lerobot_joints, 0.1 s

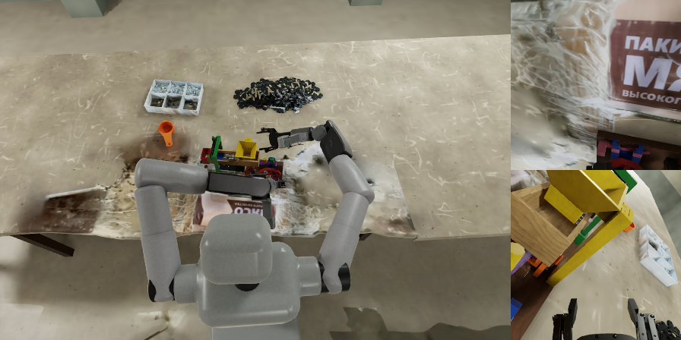R joints 82 31 -103 -40 55 -45 55, 598 -73 87, 17 91 -39, 78 12 62, 63. L joints -115 8 114 -106 7 8 -50, 393 -126 77, 45 -31 -83, 17 95 -26, 16. Camera -122 -22 1145, 48 -1 -88, -5 -100 -1
{"right_j1.pos": 82.2, "right_j2.pos": 31.0, "right_j3.pos": -103.2, "right_j4.pos": -40.1, "right_j5.pos": 54.9, "right_j6.pos": -45.5, "right_j7.pos": 55.2, "right_grip.pos": 90, "left_j1.pos": -115.5, "left_j2.pos": 7.8, "left_j3.pos": 113.6, "left_j4.pos": -106.2, "left_j5.pos": 6.8, "left_j6.pos": 8.4, "left_j7.pos": -50.1, "left_grip.pos": 23}

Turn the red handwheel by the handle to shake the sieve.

{"right_j1.pos": 82.2, "right_j2.pos": 31.0, "right_j3.pos": -103.2, "right_j4.pos": -40.1, "right_j5.pos": 54.9, "right_j6.pos": -45.5, "right_j7.pos": 55.2, "right_grip.pos": 90, "left_j1.pos": -114.2, "left_j2.pos": 7.6, "left_j3.pos": 114.9, "left_j4.pos": -106.4, "left_j5.pos": 8.1, "left_j6.pos": 9.4, "left_j7.pos": -49.0, "left_grip.pos": 12}
